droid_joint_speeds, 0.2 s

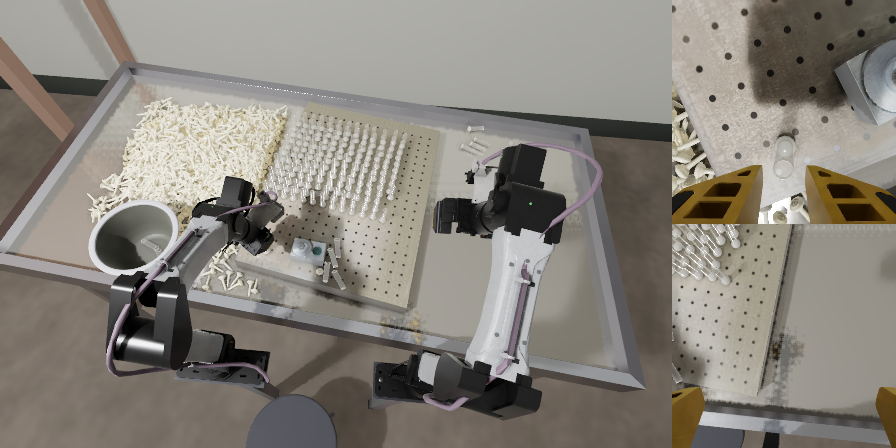R joints -12 77 98 -85 -5 -11, 272 -272 351, 45 0 -89, 1 -100 1, 94. L joints -4 81 52 -41 10 29, 302 181 137, 33 -19 -92, -56 -83 -3, 21. Camera -103 -25 958, 49 2 -87, 8 -100 2

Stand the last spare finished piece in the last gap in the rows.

[0.00, 0.00, 0.00, 0.00, 0.00, 0.00, 0.00, 0.00, 0.11, 0.04, -0.03, -0.01, 0.03, 0.76]
